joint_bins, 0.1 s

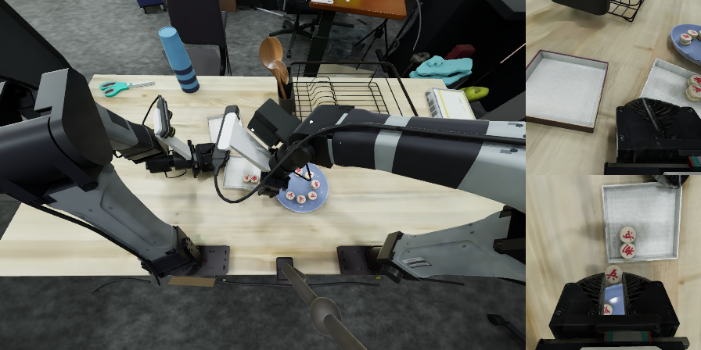R joints 52 96 66 -43 -9 -31, 203 59 64, 5 32 -94, 99 -10 1, 24. L joints 22 114 47 -33 72 93, 308 178 31, 31 -90 -30, -92 -36 12, 0. Camera 21 65 525, 40 -1 -92, 0 -100 2

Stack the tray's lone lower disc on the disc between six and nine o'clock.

123 118 116 126 128 125 44 128 128 128 128 128 128 0
